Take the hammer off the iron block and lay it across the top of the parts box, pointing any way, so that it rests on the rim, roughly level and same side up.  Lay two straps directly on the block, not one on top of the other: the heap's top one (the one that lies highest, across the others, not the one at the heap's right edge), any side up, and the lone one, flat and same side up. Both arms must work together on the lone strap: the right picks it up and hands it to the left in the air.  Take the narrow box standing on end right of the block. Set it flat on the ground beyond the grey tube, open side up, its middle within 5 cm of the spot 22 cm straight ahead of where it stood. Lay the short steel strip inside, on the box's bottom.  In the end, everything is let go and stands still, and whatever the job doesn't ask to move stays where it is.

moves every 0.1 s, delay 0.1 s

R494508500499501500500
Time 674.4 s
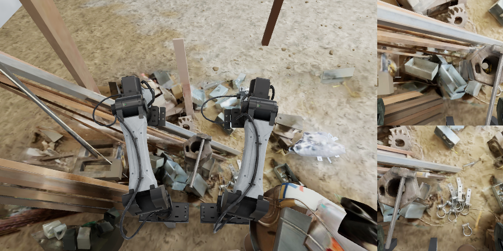C556 R547657361502588547600500496098 L460657367503587549600499496098

R487516500499502500500
R479526500498504500490
R475529500499506500490
R479525502501508500494
R481525504501510500491
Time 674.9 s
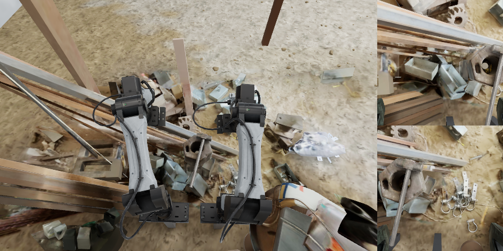C556 R537669360501591541600501496087 L460657367503587549600499496098

R481526505501511500491
R477529505501511500495
R486519505502510500500
R486518505503510500491
R484520506503511500491
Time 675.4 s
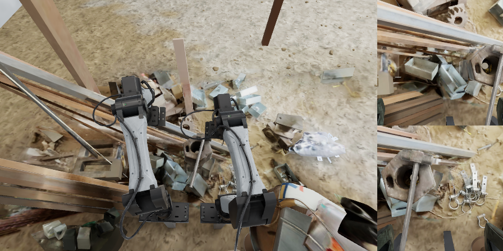C556 R529679361503592539599501490077 L460657367503587549600499496098

R478529504501510500495
R484521503501508501500
R486522505501510500491
R483525506500510500491
R477533504499510499495
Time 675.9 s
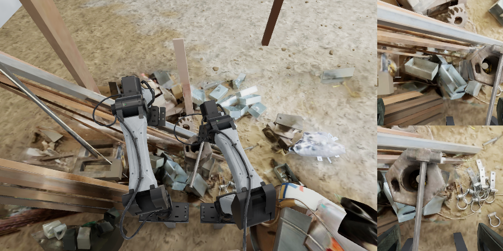C556 R521688361505593537599501483064 L460657367503587549600499496098

R483525503499508500500
R487525505501509500493
R487527508501509500493
R484535507500508499500
R487528506500506499500
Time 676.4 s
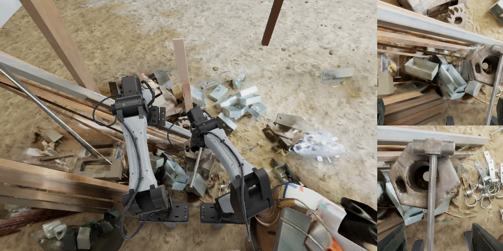C556 R512703362507594532597501477058 L460657367503587549600499496098

R493524508502506499500
R498520510503505500500
R499523509502504499500
R500522507501503498500
R500517507501503499500
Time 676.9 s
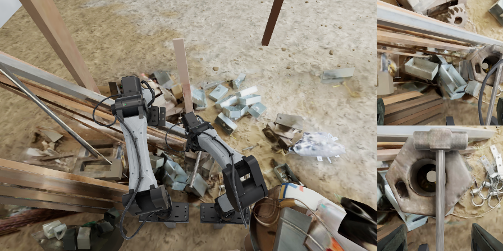C556 R510711365507594532596502474058 L460657367503587549600500496098

R501510506
R502509505
R503510503
R504512502
R505513501
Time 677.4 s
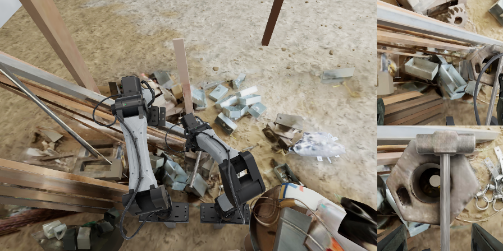C556 R509714367507594534596503473058 L460657367503587549600500496098

R505512502
R504511502
R505508501
R505506500
R505504499
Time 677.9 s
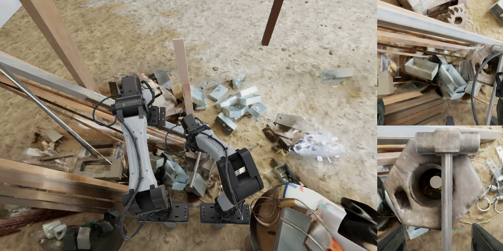C556 R508716367507594534596503473058 L460657367503587549600500496098

R506504499
R506504498499501497500
R506504498499501497500
R506504498499501497500
R506504498499501497500
R506504498499501497500
R505504498
R504503499
R503502499
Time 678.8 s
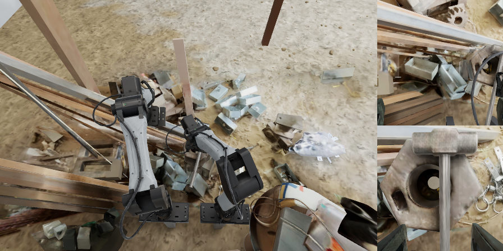C556 R509717367508594534596501473058 L460657367503587549600500496098

R502501499
R502500499
R502500500
hold
R503509503
R505518506
R507527509
R505529511
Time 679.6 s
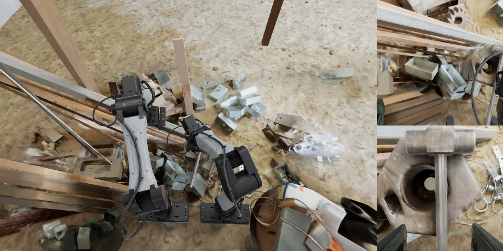C556 R512723368511594531596499471058 L460657367503587549600500496098

R501519511
R498515512503499502500
R498513512503499502500
R499513510
R499513508
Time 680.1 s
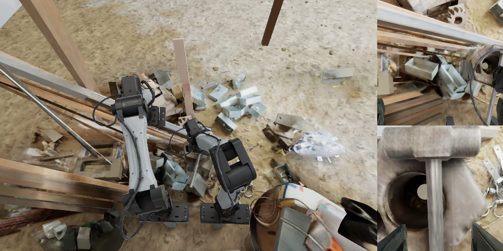C556 R513731371511594532596499470058 L460657367503587549600500496098

R498510507
R498509507
R498509506
R498507504
R498507504
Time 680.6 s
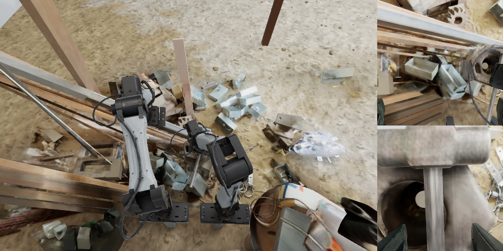C556 R513734373511594533596499471058 L460657367503587549600500496098

R498507503
R499507503
R498505501
R498502501
R498501500
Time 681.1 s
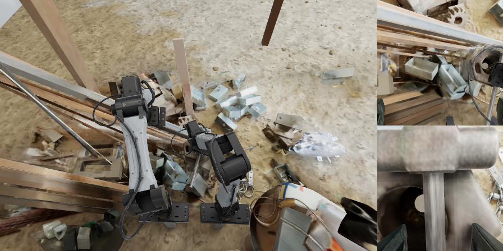C556 R513736373511594534596500471058 L460657367503587549600500496098

R498501500
R498501499
R498501499
R498501499
R498501499
R498501499
R498501499
R498501499
R499501499
hold
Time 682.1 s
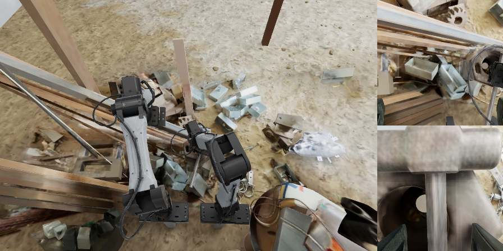C556 R513736373510594534596500471058 L460657367503587549600500496098

hold
hold
hold
R499500500500500500460
R499500500500500500460
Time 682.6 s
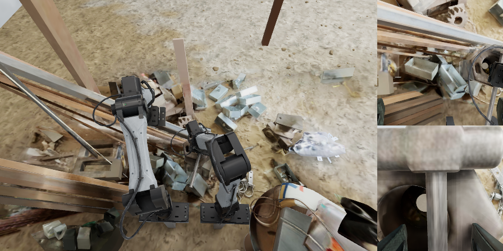C556 R513736373509594533596500472039 L460657367503587549600500496098

R500500500500500500461
R500500500500500500482
R500500500500500500484
R500500500500500500484
R500500500500500500484
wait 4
R500489500
R500478500
R501457500
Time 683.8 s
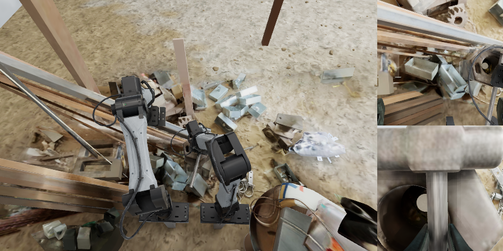C556 R513736373509594533596501472017 L460657367503587549600500496098

R501435501
R519427506503500500490
R534424518509500501490
R545443523511500501490
R547463520509498499490
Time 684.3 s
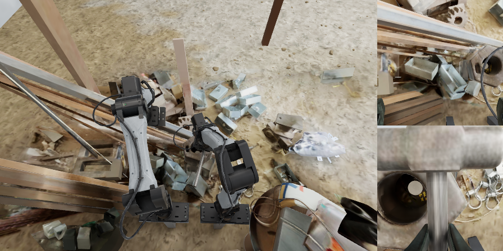C556 R523721370509596526595499469017 L460657367503587549600500496098

R542478517507496499490
R526481517508494500490
R526482519510494500490
R530483521511494500490
R536484524512495500490
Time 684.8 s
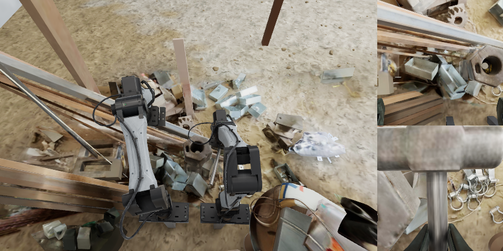C556 R540722369509597522595498470017 L460657367503587549600500496098

R531482526513496499490
R531483527513496498490
R533486528512495498490
R538488528512495499490
R533485528512496498490
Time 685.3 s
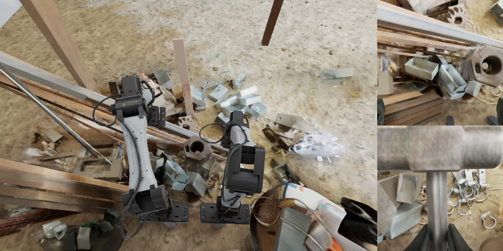C556 R552725369507597522596499470017 L460657367503587549600500496098

R536483530513496497490
R537481533514495497490
R543482536514494497490
R538478536515495496490
R541478537515495495490
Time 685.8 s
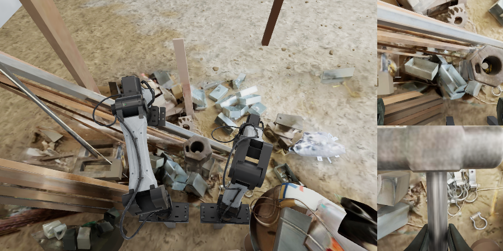C556 R568730368507598520595500470017 L460657367502587549600500496098

R541479536515495495490
R546483536515495496490
R540482534514496495490
R543482532514496495490
R544482532514495495490
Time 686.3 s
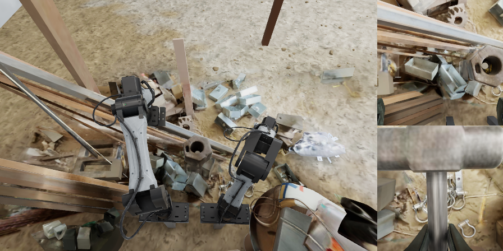C556 R580733368506598520596500471017 L460657367502587549600500496098

R549485533514495495490
R542483532514496494490
R544484530514496493490
R545485529513496494490
R550487530513496494490
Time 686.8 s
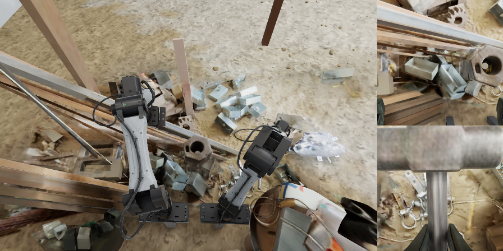C556 R593739368505598522596501473017 L460657367502587549600500496098

R545484530513496494490
R546485527513496493490
R546486527513496494490
R550490527513495494490
R544487526513496494490
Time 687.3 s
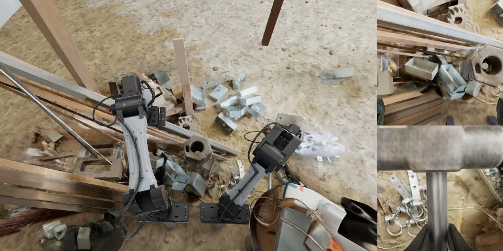C556 R607746368505597522596502473017 L460657367502587549600500496098

R545487525512496493490
R546487526512496494490
R551489527512496494490
R544486525512496494490
R544486520511497494490
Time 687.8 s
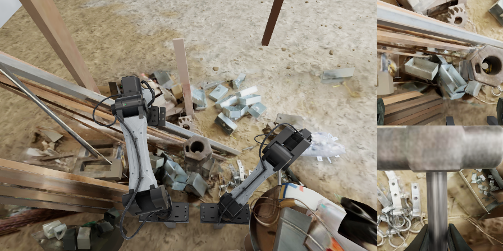C556 R620753368506597524597501474017 L460657367502587549600500496098

R544487520510497495490
R550490522511496495490
R544486522511496495490
R543486519510496495490
R543486519509496495490
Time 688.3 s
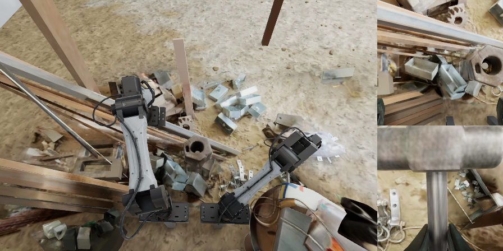C556 R633760366506597524597500475017 L460657367502587549600500496098

R548489520510496495490
R541485520510497495490
R537489516510497496490
R534494513509497496490
R536499514509497496490
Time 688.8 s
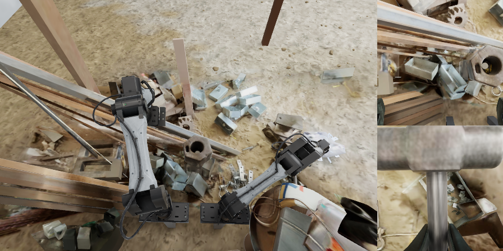C556 R645770365506597525597500476017 L460657367502587549600500496098

R530502513509497496490
R523498512509497496490
R518492513510497496490
R520486517511497494490
R523481521512498493490
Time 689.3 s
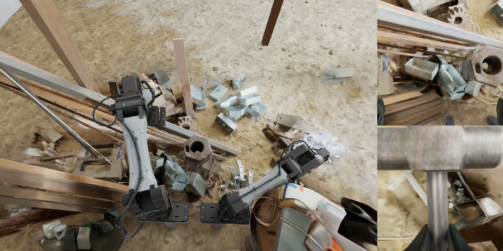C556 R646782360503597523597503476017 L460657367502587549600500496098

R524479523512498492490
R523477522511498492490
R522477522511498493490
R521478521511498494490
R520480519511499494490
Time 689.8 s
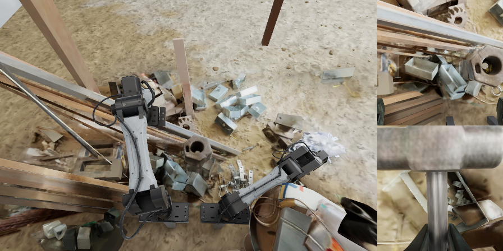C556 R647784360504597524597501477017 L460657367502587549600500496098

R520480519510499494490
R521477520510499494490
R521474521510498494490
R520472522510498494490
R521471522510498494490
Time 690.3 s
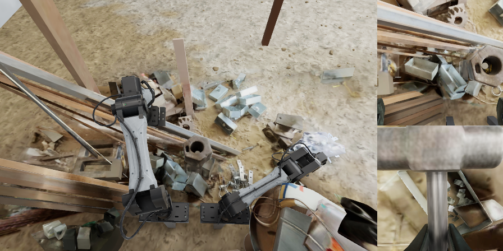C556 R646787359504597524597502477017 L460657367502587549600500496098

R522469523511499493490
R522469523511499493490
R521470523510499494490
R520470522510499494490
R519470521510499495490
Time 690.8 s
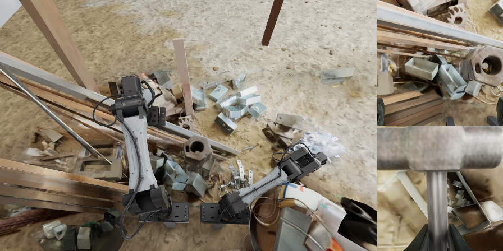C556 R647787359505597524597501477017 L460657367502587549600500496098

R520470521510499495490
R519470521510499495490
R519470522510499495490
R519470522510499495490
R500500500500500500490
hold
R501498501
R505491505
R512481510504500497490
R517477513505500495490
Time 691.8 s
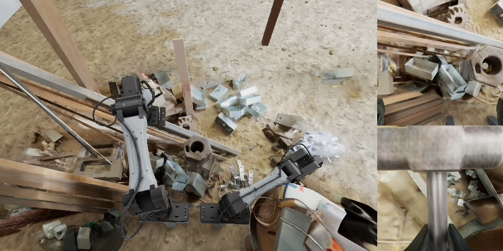C556 R642793356500598520597504477017 L460657367502587549600500496098

R517478513505500495490
R517478513505500495490
R517478513505500495490
R517478513505500495490
R517478513505500495490
R516478513505500495490
R515479512505500496490
R513481510504500496490
R511482509504500497490
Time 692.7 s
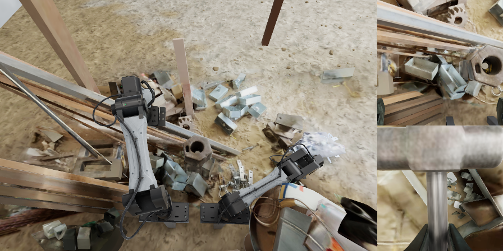C556 R644792357502598521597503477017 L460657367502587549600500496098

R509483509504500498490
R509483509504500498490
R509483508504500498490
R509483508503500498490
R509484508503500498490
R509484508503500498490
R508484507503500498490
R506486506503500498490
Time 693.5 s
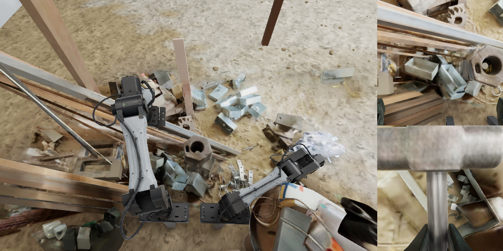C556 R645791358503598522597502477017 L460657367502587549600500496098

R505486506503500499490
R505486506503500499490
R505486506503500499490
R505486506503500499490
R505486506503500499490
R505487506
R504490504
R502495502
hold
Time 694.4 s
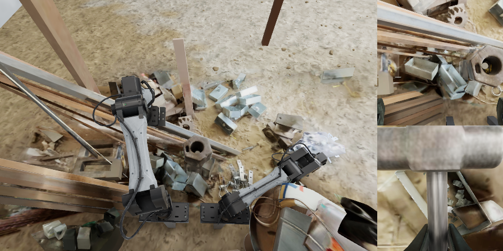C556 R647787359505597525597501477017 L460657367502587549600500496098

R498502499
R498502500
R498501500
R499501500
R499501500
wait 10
R499502500
R499502500
R499502499
R499502500
R499502500
R499502500
R499502500
R499502500
R499502500
R498502499
R498502499
R498503499
R498502499
R498503499
R498502499
R498502499
R498502499
R498502499
R498502499
R498502499
R498502499
R498502499
R498502499
R498502499
R498502499
R498503499
R498502499
R498502499
R498502499
R498503499
R498513502502500498490
R499524505505501497490
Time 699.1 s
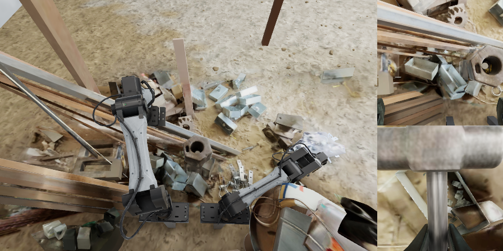C556 R647787360505597525597501477017 L460657367502587549600500496098

R499532506506501496490
R498538507506501497490
R496543504505501498490
R492545501503501500490
R493535499
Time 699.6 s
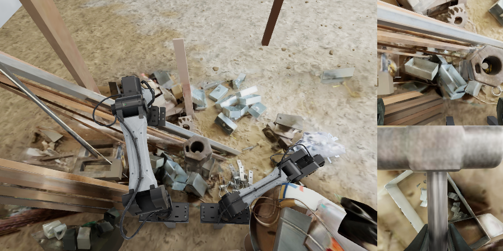C556 R647797361509595530597498476017 L460657367502587549600500496098

R497527501
R503520504502501498490
R507518506503501497490
R505517505503501497490
R501520503
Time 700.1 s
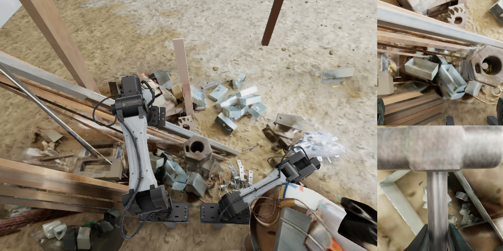C556 R648800361510594531597497476017 L460657367502587549600500496098

R497522501
R496524500
R496525500
R497521500
R498517501
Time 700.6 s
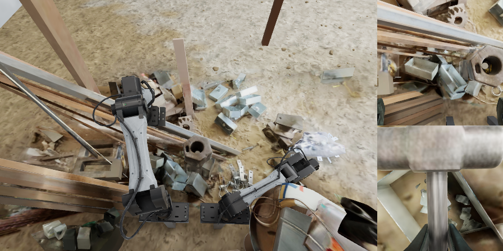C556 R647804361510595531597498476017 L460657367502587549600500496098

R499513502
R500512502
R500512502
R499513501
R498513501
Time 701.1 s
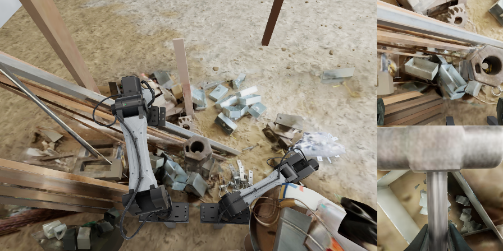C556 R648804361510594531597498476017 L460657367502587549600500496098

R497514501
R497514501
R497514500
R497514500
R497514501
R497514501
R497514501
R497514501
R497514501
R497512500
R498508499
R500502500
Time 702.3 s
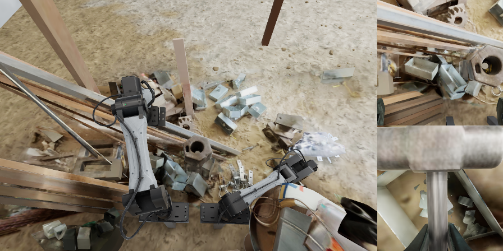C556 R647807361510594532597498475017 L460657367502587549600500496098

hold
hold
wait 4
R500501499499500500524
R500501499499500500524
R500502499499500500520
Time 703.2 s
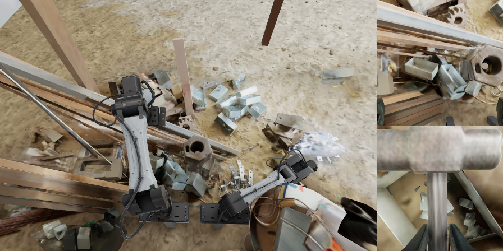C556 R650805363513593535597496475039 L460657367502587549600500496098

R491508492496500503500
R487511488495501504500
R487511488494501504500
R487511488494501504500
R487512488494501504500
R487511487494501504500
R487512487494501504500
R487511487494501504500
R487511487494501504500
R487511487494501504500
R487512487494501504500
R487511487494501504500
R488511487494501504500
R488511487494501504500
R487511487494501504500
R487511487494501504500
R487501487494501504500
R487491487494501504500
